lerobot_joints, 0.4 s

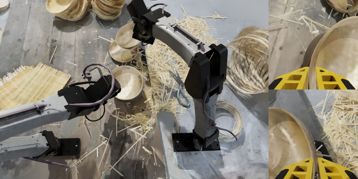R joints 31 126 114 -51 21 48, 487 -89 139, 55 -9 -83, -35 -93 -13, 4. L joints -57 78 46 -27 -25 -75, 233 79 108, 61 -17 -78, 28 -87 40, 7. Camera -17 -3 698, 37 -5 -93, -4 -100 3
{"right_j1.pos": 30.8, "right_j2.pos": 125.9, "right_j3.pos": 114.2, "right_j4.pos": -51.4, "right_j5.pos": 21.1, "right_j6.pos": 48.5, "right_grip.pos": 4, "left_j1.pos": -57.0, "left_j2.pos": 77.7, "left_j3.pos": 45.8, "left_j4.pos": -27.2, "left_j5.pos": -24.6, "left_j6.pos": -74.7, "left_grip.pos": 7}

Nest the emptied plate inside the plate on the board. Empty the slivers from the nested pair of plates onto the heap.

{"right_j1.pos": 30.2, "right_j2.pos": 120.7, "right_j3.pos": 98.1, "right_j4.pos": -35.5, "right_j5.pos": 9.6, "right_j6.pos": 54.0, "right_grip.pos": 0, "left_j1.pos": -57.0, "left_j2.pos": 77.7, "left_j3.pos": 45.8, "left_j4.pos": -27.2, "left_j5.pos": -24.6, "left_j6.pos": -74.7, "left_grip.pos": 2}
